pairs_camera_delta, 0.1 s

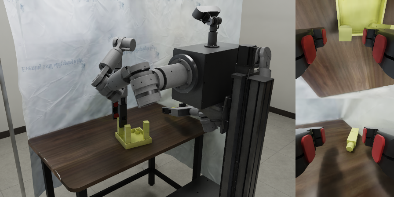R 172 72 1900, -30 -2 95, 95 -9 30, 106. L -166 130 1600, -1 94 34, 36 32 -88, 106. Camera 784, 0 -94 -34

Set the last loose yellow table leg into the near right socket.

R: position x=+0 y=+3 z=+8 rotation rx=+0.0 ry=+0.6 rz=+0.1 grip=-1 | L: position x=+0 y=-14 z=-5 rotation rx=-0.1 ry=+0.2 rz=+0.1 grip=-1
